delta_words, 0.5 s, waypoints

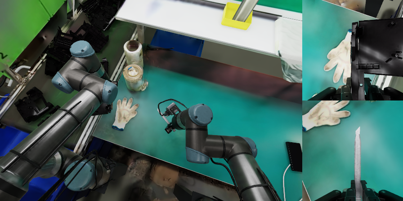R 105 774 191, -21 97 12, 75 8 65, 13. L -224 729 354, 10 99 -11, -99 9 -6, 28. Camera 915, 0 92 39, 100 0 0

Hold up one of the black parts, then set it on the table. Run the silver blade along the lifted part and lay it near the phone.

R right 118 up 45 away 78 tipaway 11 ccw 25 tipleft 10 close 12 L right 188 down 18 away 14 tipnear 10 ccw 42 tipright 4 close 28
